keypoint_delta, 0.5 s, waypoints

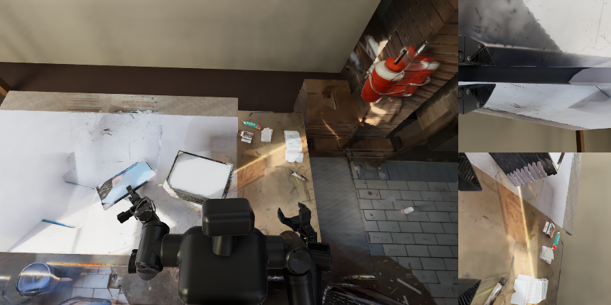R 336 1272 361, -21 55 81, 97 -1 26, 103. L -566 1433 500, -56 46 69, -29 -89 35, 23. Camera 1538, 2 88 47, 100 -2 0

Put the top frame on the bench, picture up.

L523553474491472513510530488
